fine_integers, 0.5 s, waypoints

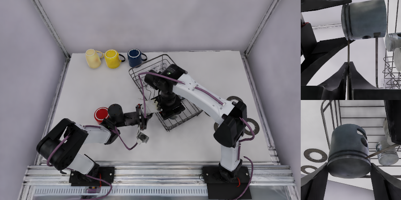R 249 -70 193, -1 0 -100, 87 49 -1, 58. L 252 7 192, 16 -99 -2, 11 4 -99, 1. Camera -156 7 954, 51 3 -86, 0 -100 -3
24881,-7005,19323,-15864,-27015,63,5790,25237,677,19247,-418,21123,-20547,148

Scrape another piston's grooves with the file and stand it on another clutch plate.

23794,-7813,19451,-22088,-22443,20,1709,24253,-189,19342,20,21191,-20742,0
